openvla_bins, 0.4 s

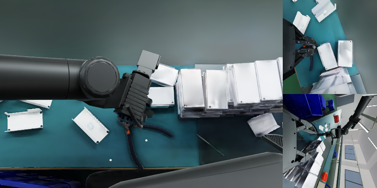R 246 117 634, -75 -53 39, 63 -76 18, 70. L -17 58 827, 0 23 97, 95 31 -8, 18. Camera 836, 0 -22 -97

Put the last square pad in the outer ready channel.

128 128 128 128 128 128 165 118 121 95 128 127 124 6
